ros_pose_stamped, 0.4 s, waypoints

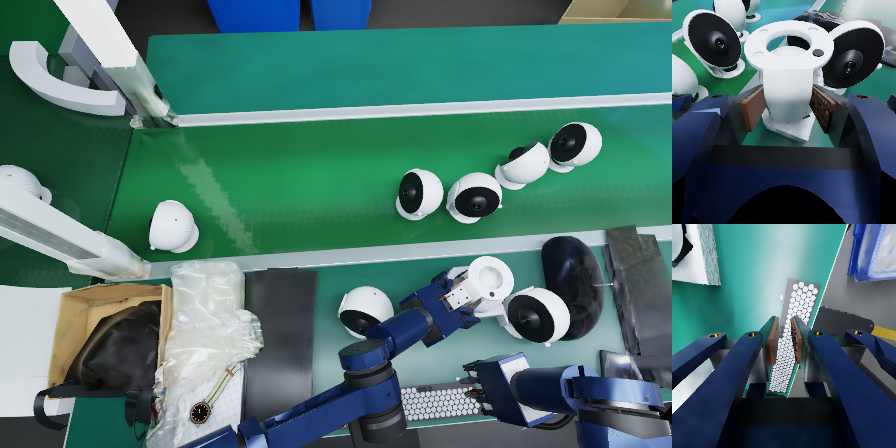R 334 -246 116, -2 3 -100, -96 -26 1, 13. L 500 -268 119, 35 -70 -63, -89 -46 1, 44. Camera 367 1 780, 40 -2 -92, -3 -100 1
right_pose: {position: {x: 0.3344, y: -0.2457, z: 0.1157}, orientation: {x: -0.795, y: 0.607, z: 0.018, w: 0.005}}
right_gripper: {position: 0.0131}
left_pose: {position: {x: 0.5002, y: -0.2679, z: 0.1192}, orientation: {x: 0.771, y: -0.467, z: 0.367, w: 0.230}}
left_gripper: {position: 0.0438}

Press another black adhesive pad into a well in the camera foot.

right_pose: {position: {x: 0.3237, y: -0.1951, z: 0.0630}, orientation: {x: -0.795, y: 0.606, z: 0.012, w: 0.005}}
right_gripper: {position: 0.0141}
left_pose: {position: {x: 0.5003, y: -0.2677, z: 0.1191}, orientation: {x: 0.771, y: -0.467, z: 0.367, w: 0.230}}
left_gripper: {position: 0.0384}
